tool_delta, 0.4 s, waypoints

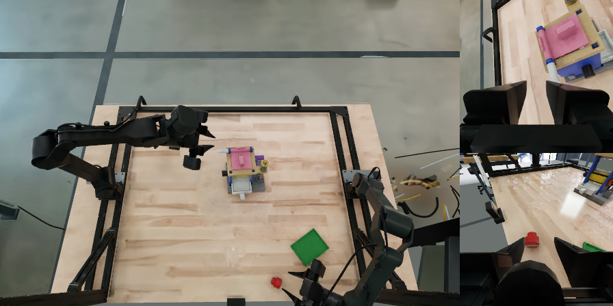R 196 967 -9, -74 56 37, 45 -1 89, 49. L -52 813 416, 68 69 26, -15 48 -87, 23. Camera 1027, 1 91 42, 100 -1 0

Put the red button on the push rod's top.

R473486480503507499501 L500500500500500500501
